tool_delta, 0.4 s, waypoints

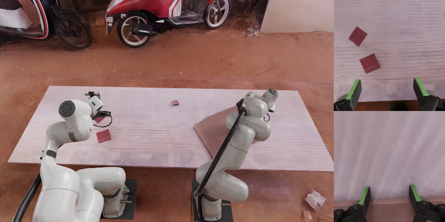R 735 1249 775, -1 100 0, 40 0 -92, 72. L -386 862 555, 1 88 48, 100 -1 -2, 91. Camera 1254, 0 83 56, 100 0 0

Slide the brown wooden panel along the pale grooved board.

R460508495500501500499
